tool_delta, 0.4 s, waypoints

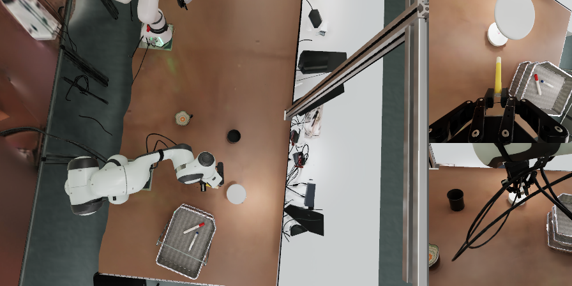R -62 1259 -105, -1 93 -37, 6 -37 -93, 13. Camera 1531, 0 100 10, 100 0 0

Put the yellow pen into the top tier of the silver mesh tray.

R455568529490500551487
